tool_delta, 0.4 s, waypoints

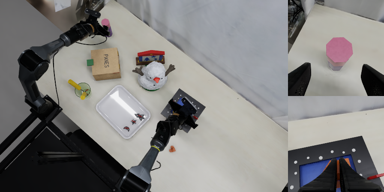R 213 1074 209, 55 67 49, 67 0 -74, 3. L -232 1127 665, 26 77 59, 91 0 -40, 70. Camera 1273, 0 97 24, 100 0 0

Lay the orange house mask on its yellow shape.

R492499509500500500497 L500500500500499500501
